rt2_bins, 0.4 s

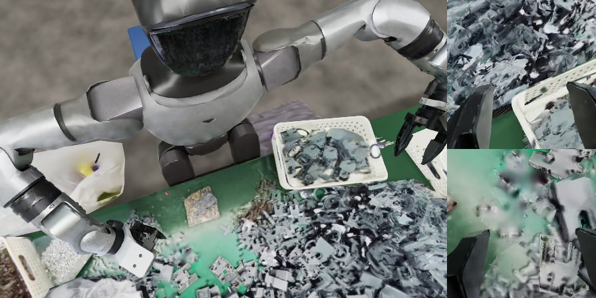R 224 -202 57, 38 41 -83, 69 -72 -3, 58. L 217 368 176, 64 -51 -58, -61 -79 2, 49. Camera 211 -34 668, -26 9 -96, 32 95 0

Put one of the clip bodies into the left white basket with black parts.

0 130 117 126 128 128 122 70 128 128 128 128 128 128 100
